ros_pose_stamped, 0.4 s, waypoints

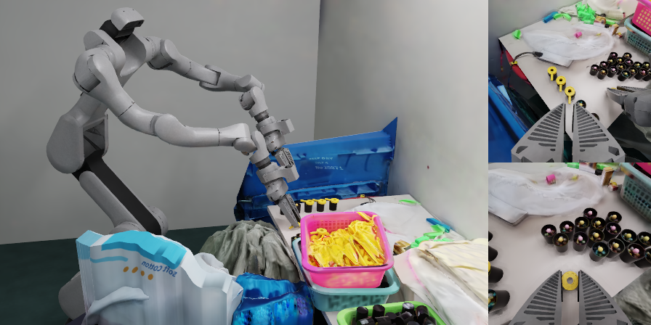R 634 77 23, 52 0 -85, 0 -100 0, 29. L 572 238 147, 54 -9 -84, -17 -99 0, 14. Camera 1068 -1665 907, -32 88 -34, 94 34 0
right_pose: {position: {x: 0.6343, y: 0.0765, z: 0.0232}, orientation: {x: -0.963, y: 0.001, z: -0.271, w: 0.001}}
right_gripper: {position: 0.0289}
left_pose: {position: {x: 0.5721, y: 0.2379, z: 0.1468}, orientation: {x: 0.955, y: -0.082, z: 0.285, w: 0.023}}
left_gripper: {position: 0.0137}

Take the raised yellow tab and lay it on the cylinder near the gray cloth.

right_pose: {position: {x: 0.6349, y: 0.0768, z: 0.0232}, orientation: {x: -0.963, y: 0.000, z: -0.269, w: 0.000}}
right_gripper: {position: 0.0439}
left_pose: {position: {x: 0.5723, y: 0.2380, z: 0.1473}, orientation: {x: 0.953, y: -0.082, z: 0.290, w: 0.027}}
left_gripper: {position: 0.0149}
